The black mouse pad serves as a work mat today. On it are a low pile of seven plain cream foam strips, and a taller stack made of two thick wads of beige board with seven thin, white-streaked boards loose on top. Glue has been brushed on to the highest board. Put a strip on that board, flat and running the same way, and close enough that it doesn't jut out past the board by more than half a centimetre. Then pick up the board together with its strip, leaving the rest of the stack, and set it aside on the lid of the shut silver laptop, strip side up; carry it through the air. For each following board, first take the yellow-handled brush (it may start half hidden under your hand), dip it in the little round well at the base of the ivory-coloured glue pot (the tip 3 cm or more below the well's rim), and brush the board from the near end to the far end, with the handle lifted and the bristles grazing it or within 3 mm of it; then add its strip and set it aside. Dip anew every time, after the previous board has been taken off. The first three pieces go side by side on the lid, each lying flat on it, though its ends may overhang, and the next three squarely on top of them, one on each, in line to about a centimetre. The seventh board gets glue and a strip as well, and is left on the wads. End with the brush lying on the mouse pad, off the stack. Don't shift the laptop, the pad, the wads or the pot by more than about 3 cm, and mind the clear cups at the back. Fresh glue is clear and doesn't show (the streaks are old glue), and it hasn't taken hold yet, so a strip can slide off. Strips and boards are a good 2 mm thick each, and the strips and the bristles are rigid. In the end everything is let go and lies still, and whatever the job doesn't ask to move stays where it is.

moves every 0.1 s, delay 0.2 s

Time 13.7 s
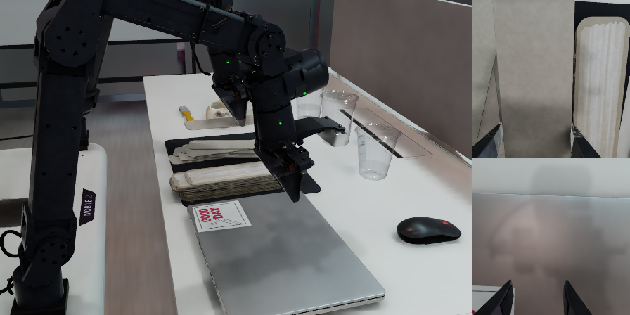C525 R522601428523597506527499404040 L502595502524597507528500404055

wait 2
L500504494
L501507487
L502512477
L504514471
L504516469
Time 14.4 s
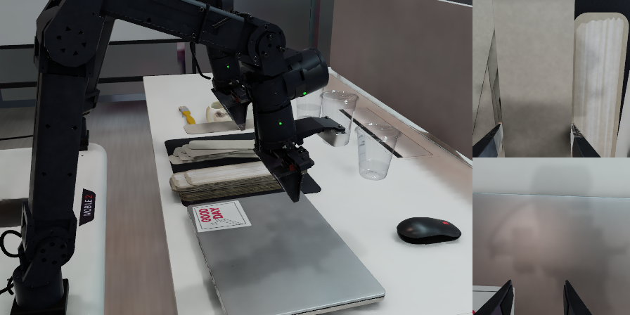C525 R522601428523597506527499404040 L503598498524597508528501404055

L504515470
L503509482
L503510487
L503511488
L503514487
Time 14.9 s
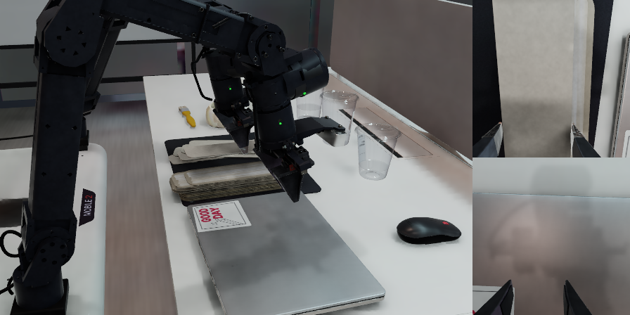C525 R522601428523597506527499404040 L504604486524597508528501404055

L502507491
L503506495
L503507497
L502509497
L500509497
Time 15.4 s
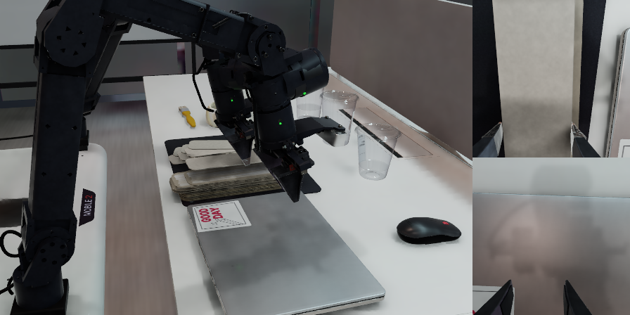C525 R522601428523597506527499404040 L505609482524597508529500404055

L500508498
L501509499
L501509499
L501506499
L500503500
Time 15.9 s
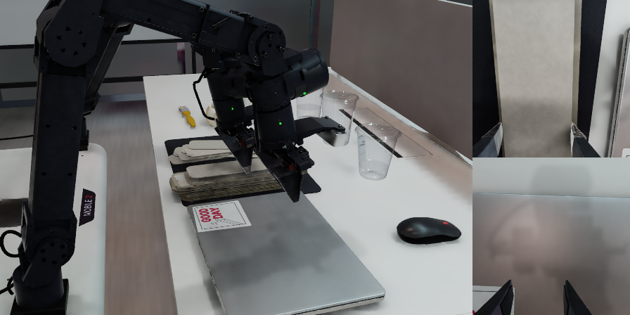C525 R522601428523597506527499404040 L505613481524597508528500404055

hold
L500501500500500499517
L500500500500500499517
L500500500500500499510
hold
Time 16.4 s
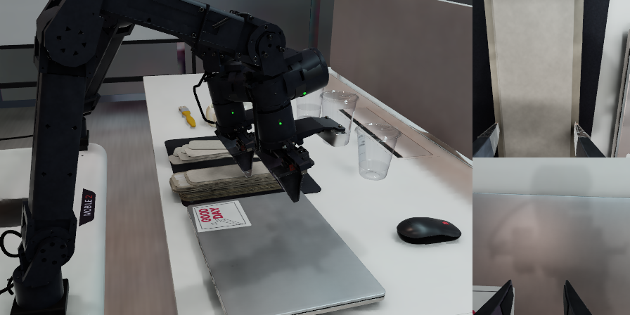C525 R522601428523597506527499404040 L505614481524597508528501404070

hold
L500498500
hold
hold
hold
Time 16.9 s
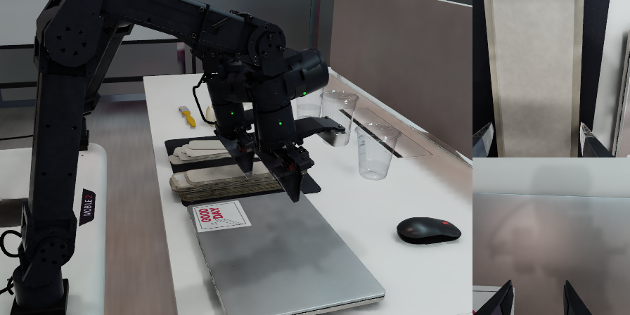C525 R522601428523597506527499404040 L505614481525596508529500404071

hold
L500491500
L500483500
L497476509500496500467
L494474519501492500466
L491484530501487501480
L489495537501483501500
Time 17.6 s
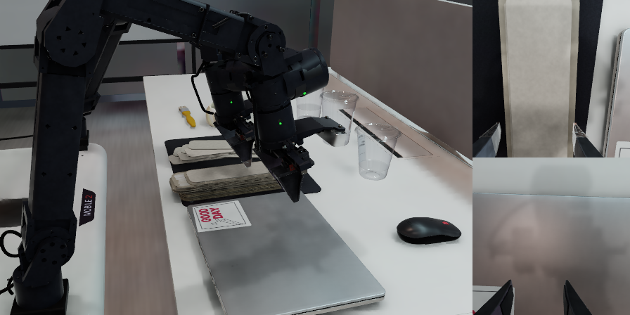C525 R522601428523597506527499404040 L504606483526596508532500405042

L488502540502482501500
L489503538502482500500
L490502537501482499500
L490502536501482499500
R498501507 L490501536501482499500
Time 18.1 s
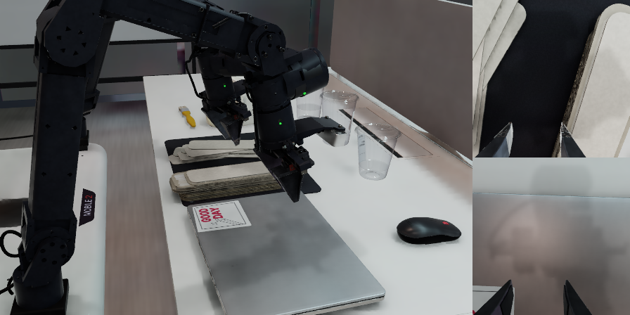C525 R522601428523597506527499404040 L497605501522596517556502417039

R497501514 L490502537501482499500
R495502525 L490502537501482500500
R495502531 L490502537501482500500
R494503533 L489502537501482500500
R494503532 L488502538501482500500
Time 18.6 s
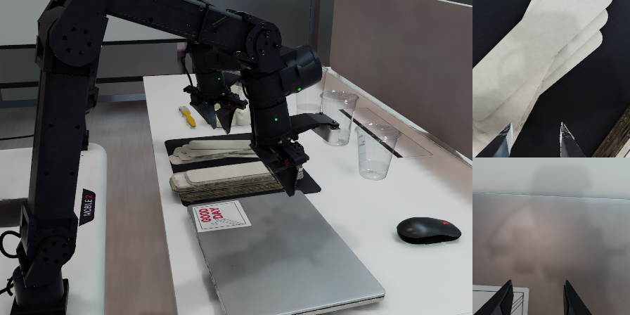C525 R520601437523597507528500404040 L492605518517596524577502437039

R494503531 L488503537502482500500
R494502532500502500500 L488503537502482500500
R494502532 L488503537501482500500
R494503532 L488502538501482500500
R494503532 L488502537501483500500
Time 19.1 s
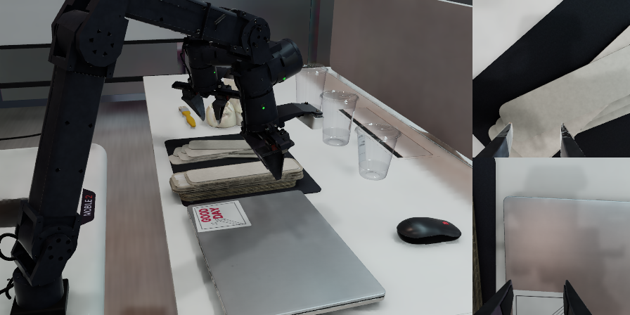C525 R516602453523597508528501404040 L485606535510595530592502462039

R493503532 L488503537502483500500
R494503531 L488503537502483500500
R494503531 L488503536501482501500
R494503530 L487502536501482501500
R493503529 L486502536501483501500
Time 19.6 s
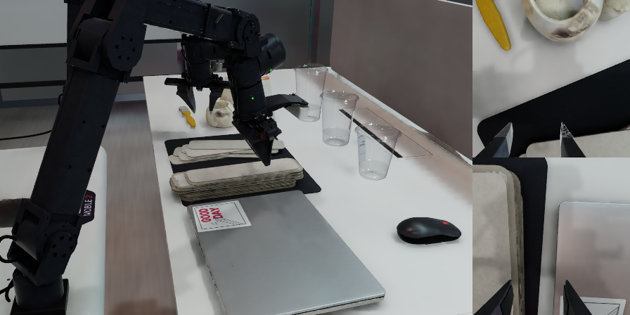C525 R513603470523597507528501404040 L479606553502594533599501490039

R496502517 L490502523501490501500
R497502511 L491502519501491501500
R499501510 L492503519500491501500
R499501511 L491503522500490501500
R497502508 L494503515500493501500
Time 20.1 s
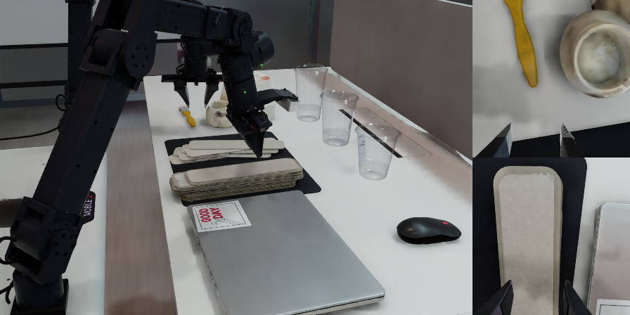C525 R511604480523597507527501404040 L475606565496594534600501510039

R499501502 L495503511500494502500
L495503510500495502500
R501501498 L495502510500495502500
R501501498 L495502509500495502500
R501501498 L495502509500496502500
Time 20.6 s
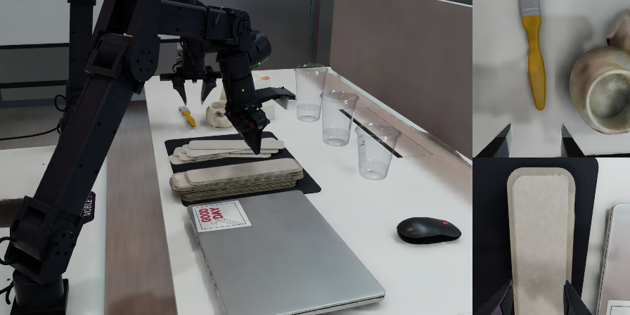C525 R510604483523597507527500404040 L473607571493594534598501519039

R500501498 L495502509500496502500
L495502508500496502500
L496502506500497502500
L497502503
L498502502
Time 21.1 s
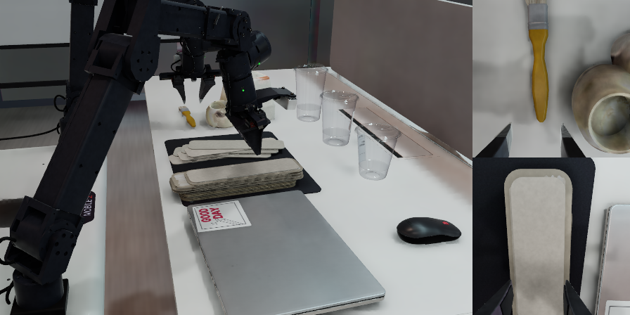C525 R510604482524597506527499404040 L471607574491594534597500525039

L498502501
L497502501
L497502501
L498502501
hold
hold
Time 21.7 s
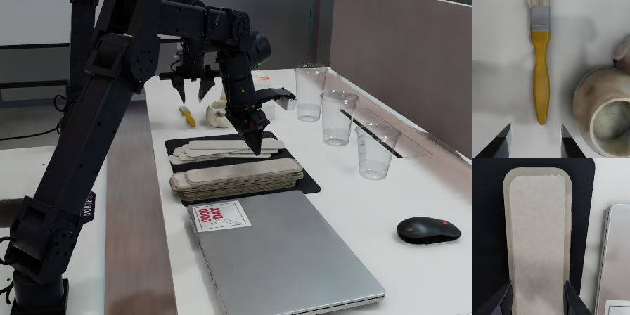C525 R510604482524597506527499404040 L471607575490594533597502526039

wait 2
R496506500 L499502500504501501500
R493513500501499500500 L499505500508501501500
R491515502 L499508500514502502500
R493512504503500499500 L500510500518502502500
R496510504 L500511501520502503500
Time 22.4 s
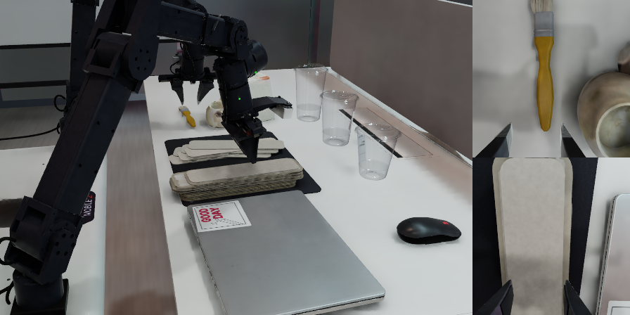C525 R507610481522597504528498404040 L470609575487590542597502525039

R498508503 L500511501521502503500
R500505503 L500511502521502502500
R501504503 L500511503521502502500
R501501503 L500513506520502502500
R501500503 L500514507518502502500
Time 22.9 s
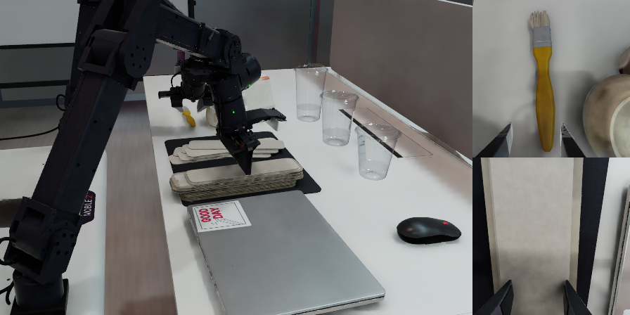C525 R505614481523597505527499404040 L469615575484571569598503521039

R501500503 L500509505512501500500
R501500502 L500506505507501499500
R501501502 L500506506504501499500
R501501502 L500507506
L500507505502501501500
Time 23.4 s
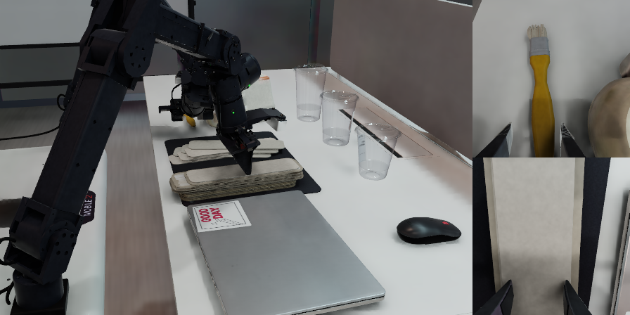C525 R505614481523597506527499404040 L469619577484558580598501519039

L500504504
L499504504
L499504505
L499506505
L499504504
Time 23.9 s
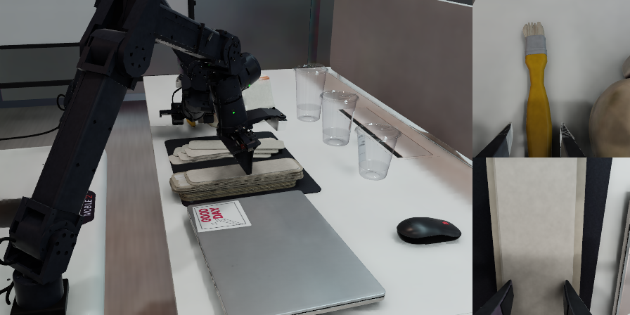C525 R506614482524597506527500404040 L469622579484557580598501519039

L499502502
L498502500
L498502499
L498502499
L498502499
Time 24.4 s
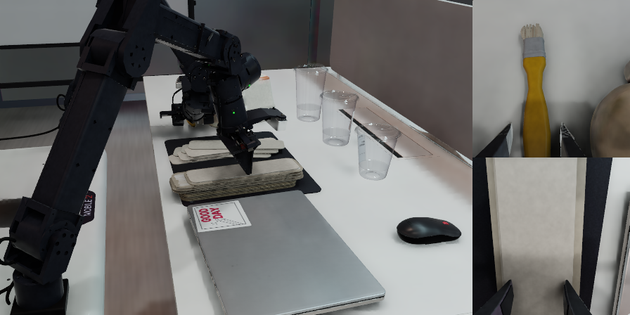C525 R505614482524597507527500404040 L469622581484556581598501519039

L499502499
L499502499
L499502499
L499502499
L499502498
L499502498
L499502499
L499502499
L500502499
hold
R500501500 L498502499499500500494
R499502500 L497502500499500500494
R500502500 L496502500499499500493
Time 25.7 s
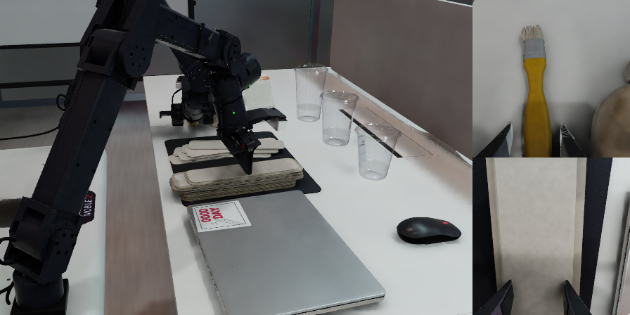C525 R505614482523597507527500404040 L469622581485555582598501518036

R500502500 L496502500499498501495
L496502500499498501492
L496502500499498501494
L497502500499499501473
L497502500500499501475
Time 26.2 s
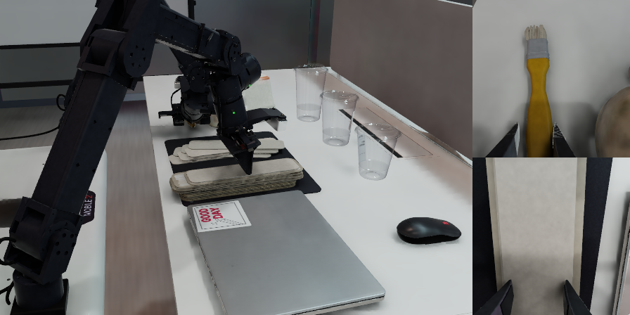C525 R505614482523597507527500404040 L468622581484556581598501519025

L498502500500499500479
L498502500500500501479
L498502500499500501479
L498502500
L499502500
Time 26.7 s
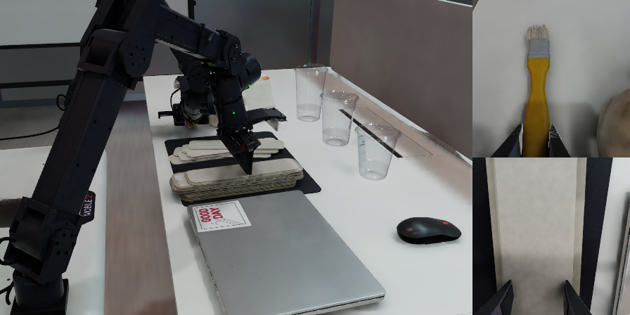C525 R506614482524597507527500404040 L468622581483555582598501519021

L499502500
L499502500
L499502500
L499502500
L499502499
L499502499
L500502499
L500502499
L499502499
L499502499
L500502499
hold
L499502499
R500498500 L499499499
R500496500 L498496499
R500496500 L497490498
R499497500 L496485497
R500497500 L500485499
R500497500500500500540 L502482502505501498490
R499497500500500500540 L503479504507501497490
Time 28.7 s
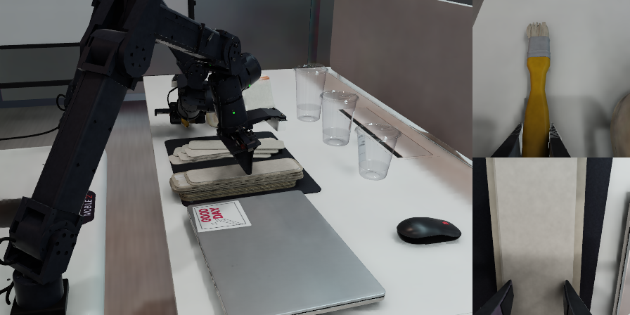C525 R505614482523597506527500404040 L465622579480560577598505521021

R500497498499500500533 L504477505508501497490
R501497498499500499513 L504477505508501497490
R502497500 L505477506508501497490
R502497500 L507479506508501496490
R501498500 L507483506508501496490
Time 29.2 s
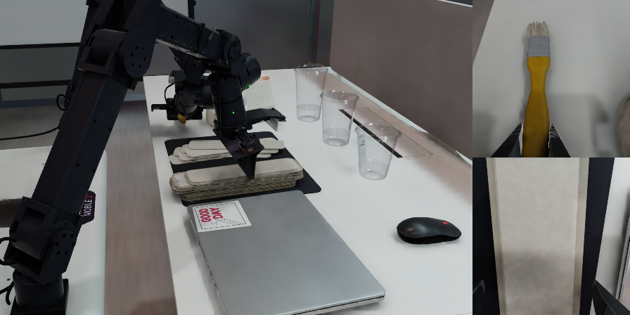C525 R505614482522597506527500404086 L463619578480562576598506521021

L507485507508501497490
L507485507508502497490
L507485507509502497490
R500500500 L508485507509502496490
R500502500 L507487507508501497490
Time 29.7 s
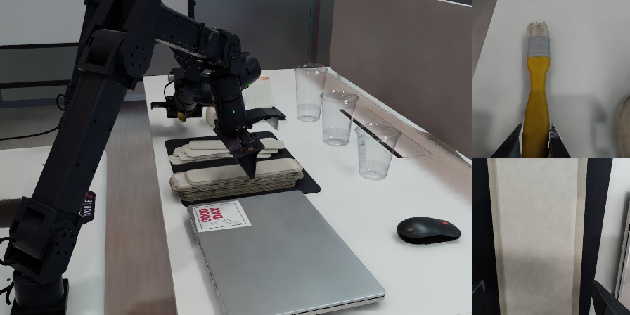C525 R505614482523597506527499404086 L463618578480562576598505521021

R500504500 L505490506506501498490
R500504500 L502494503504501499490
R501503501 L501497502
R501502501
hold
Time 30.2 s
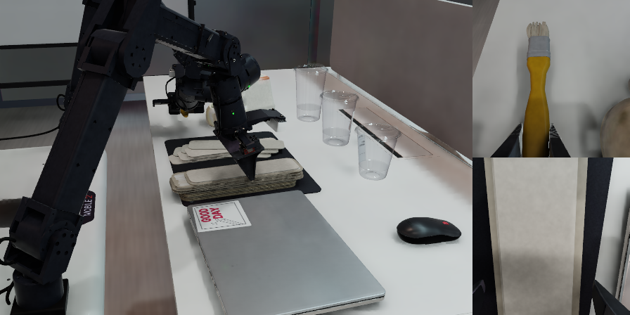C525 R505615481523597506527499404086 L465614579483557581598501520021

hold
hold
hold
hold
hold
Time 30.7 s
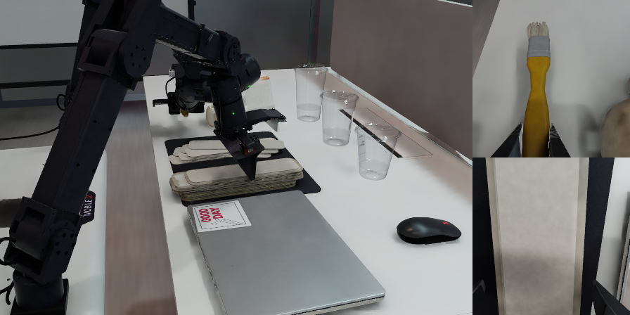C525 R505615482524597506527500404086 L465614579483556581598501520021

hold
hold
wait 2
R500500499500500500479
R500500499500500500479
R500499500500500500488
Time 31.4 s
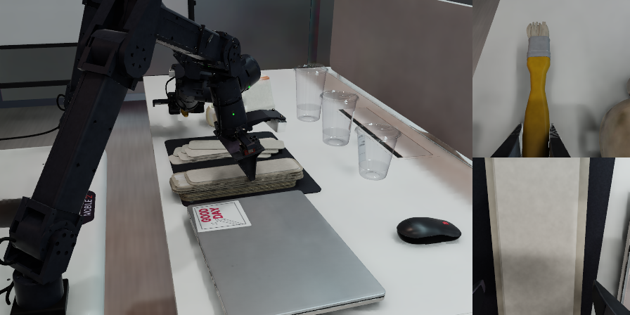C525 R505615482523597506527500404077 L465614580483556581598501520021

hold
hold
hold
R500499500500500500506
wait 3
R500500500500500500514
R500500500501500500509
hold
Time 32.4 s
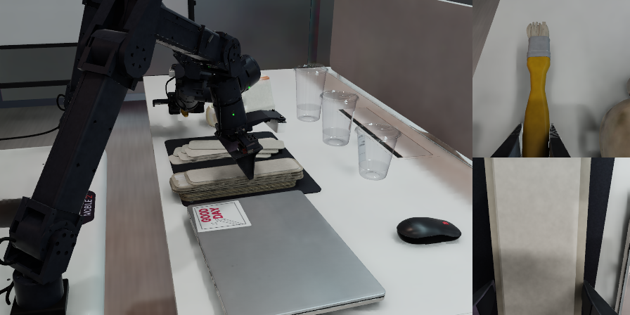C525 R505615481523597506527499404074 L465614580483556581598501520021

hold
hold
hold
hold
R500498501
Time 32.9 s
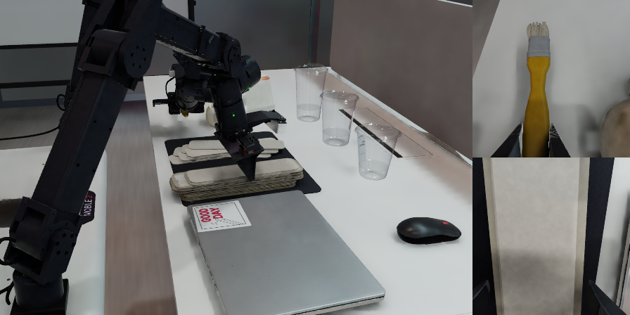C525 R505615481523597506527500404078 L465614580483556581598501520021

hold
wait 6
R499499500499500500486
R499500500499500500486
R500501500500500500493
hold
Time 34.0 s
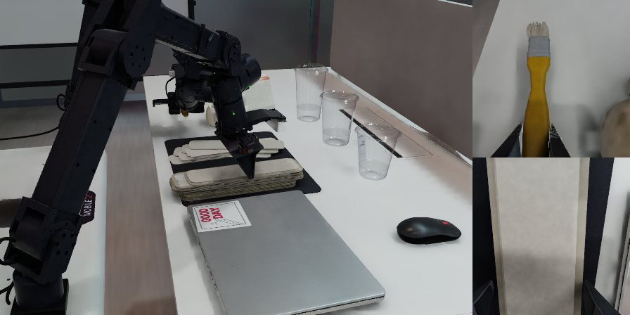C525 R505614482523597507527500404065 L465614580483556581598501520021

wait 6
R500499499
R500498500
hold
hold
R500499499500500500515
R500499499500500500515
R500499499499500500509
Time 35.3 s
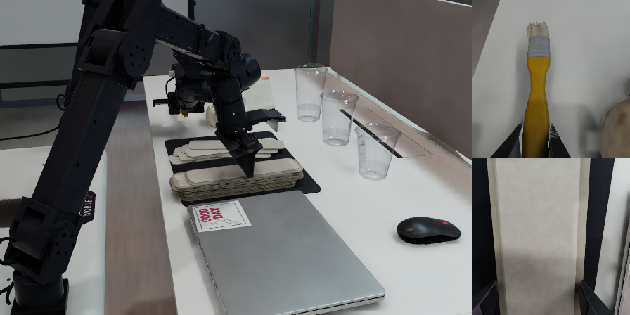C525 R505615482523597507527500404071 L465614580483556581598501520021

hold
hold
hold
hold
R500502500
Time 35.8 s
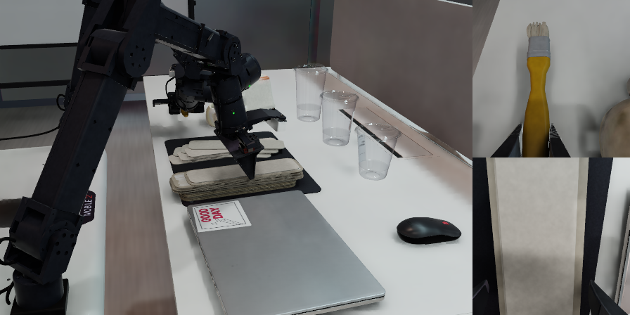C525 R505614482523597506527500404080 L465614580483556581598501520021

R500503501
R500503501
R500502501
R500503501
R500503501
R500503501
R500502500
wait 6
R500501500
hold
hold
hold
hold
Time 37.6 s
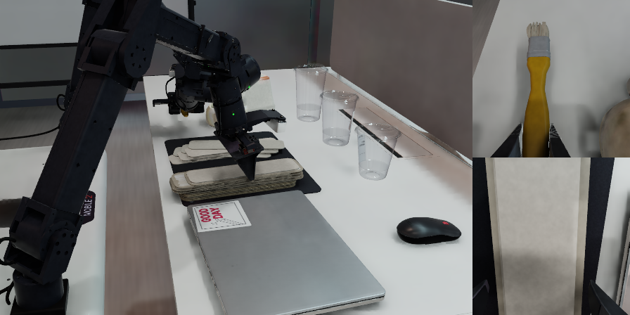C525 R505615482523597506527499404080 L465614580483556581598501520021

hold
R500500500501500500484
R500501500500500500484
R500499500500500500491
R501498500501500500495
R500499500500500500495
R500499500500500500495
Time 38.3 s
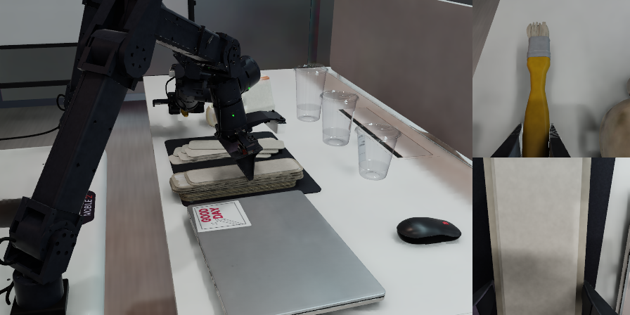C525 R505615481523597506527499404069 L465614580483556581598501520021

R500499500500500500505
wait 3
R500499500501500500514
hold
hold
R500500501500500500492
R500500500500500500491
R500500500500500500495
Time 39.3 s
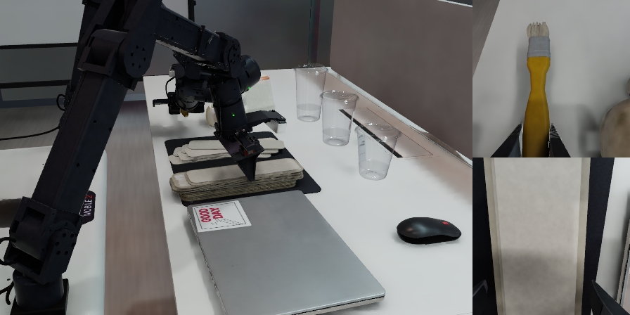C525 R505615481523597506527500404079 L465614580483556581598501520021

hold
hold
hold
R500499500
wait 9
R500499500500500500489
R500499500500500500489
R500500500500500500494
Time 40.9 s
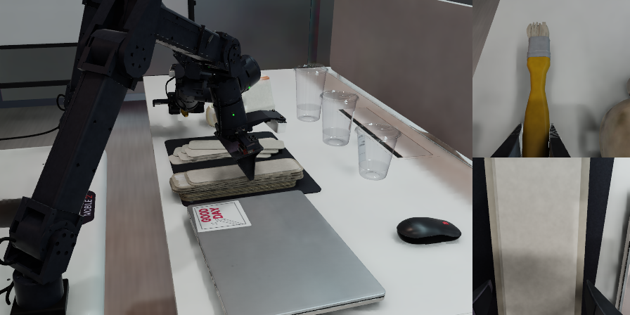C525 R505615481523597506527500404069 L465614580483556581598501520021

R500500500500500500495
R500500500500500500495
R500500500500500500505
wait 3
R500496500
R500492500
R500486499
R501480498
R503477490
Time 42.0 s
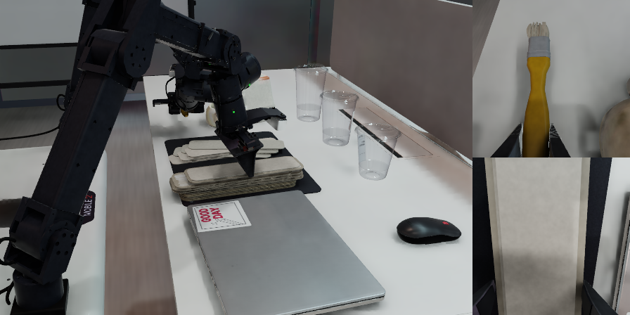C525 R505613481523597506527499404069 L465614580483556581598501520021

R506477483
R508482477
R511487473
R509492473
R508495477
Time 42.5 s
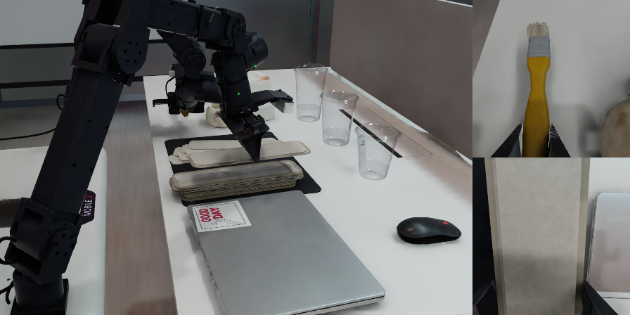C525 R509602474524597507526500404069 L465614580483556581598501520021

R505496483
R502499490
R502499492
R502500492
R503499491
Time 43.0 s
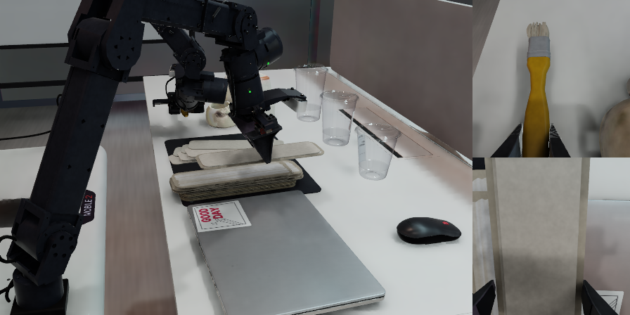C525 R513600467523597507527500404069 L465614580483556581598501520021

R502499491
R502499492
R502499493
R502499493
R501500494
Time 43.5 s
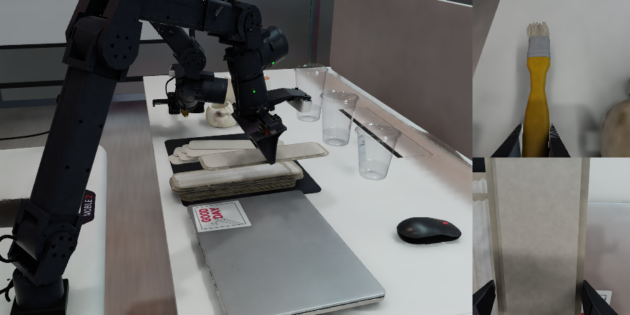C525 R514599463524597507527500404069 L465614580483556581598501520021

R500501497
R499502499
R499502500
R499502500
R499502500
R499502500
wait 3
R500502492 L497495498498503502490
R501504484 L494490497495507503490
R503503473 L491484495491512505490
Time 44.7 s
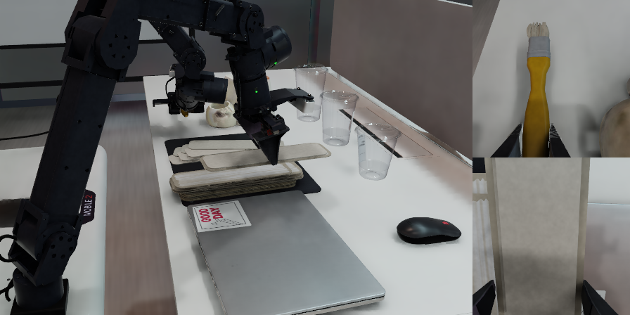C525 R514599461523597506528500404069 L465614579483556581598502519021

R505503467 L490482492488516506490
R505504465500501498500 L491481492488518507490
R506505466 L492482492488518508490
R505505466 L494483492487519509490
R505505466 L494484492487519509490
